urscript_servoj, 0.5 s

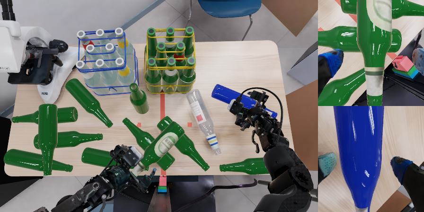R joints 33 44 -58 36 -4 15 5, 369 -339 52, 61 0 -79, 74 -35 57, 77. L joints 19 -60 40 127 -37 6 26, 150 63 151, 39 -57 -73, -70 -70 17, 91. Camera 155 -4 873, 25 2 -97, -1 -100 -2
servoj([0.5813, 0.7609, -1.0074, 0.6283, -0.0674, 0.2563, 0.0895]) # right
rq_move(42) # right
servoj([0.3293, -1.0390, 0.6919, 2.2117, -0.6519, 0.1124, 0.4470]) # left
rq_move(4) # left

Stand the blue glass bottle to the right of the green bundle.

servoj([0.6607, 0.6345, -1.0418, 0.3701, -0.1165, 0.2343, 0.2036]) # right
rq_move(43) # right
rq_move(0) # left
